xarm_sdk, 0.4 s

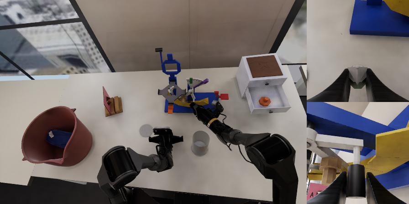R 439 -8 98, 76 59 -26, 0 -40 -92, 19. L 319 126 57, 84 7 -53, 8 -100 -1, 20. Camera -6 1 892, 50 22 -84, 12 -98 -18
right.set_servo_cartesian([439.1, -8.2, 97.5, -105.6, -17.8, -47.2])
right.set_gripper_position(164)
left.set_servo_cartesian([318.8, 126.5, 57.2, -179.3, -57.9, 3.9])
left.set_gripper_position(167)

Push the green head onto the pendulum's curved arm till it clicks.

right.set_gripper_position(0)
left.set_servo_cartesian([318.0, 126.8, 58.7, -179.0, -57.7, 3.6])
left.set_gripper_position(0)
